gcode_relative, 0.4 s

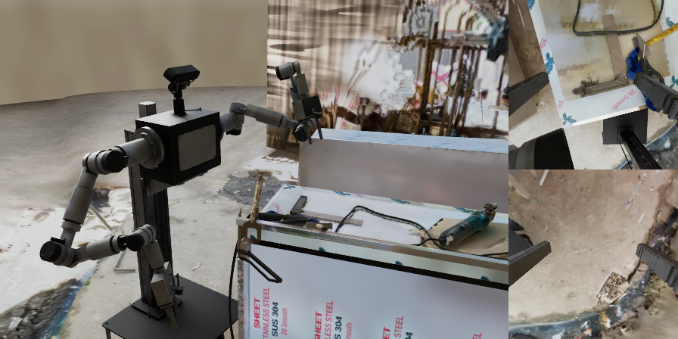R 405 -402 -145, 33 1 -95, 62 -76 21, 92. L 486 391 295, 34 -3 -94, 0 -100 3, 92. Base. Camera 1295 -1255 819, -53 78 -34, 83 56 0

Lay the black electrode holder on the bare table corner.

M100 (base) 18.1 -7.7 -1.2
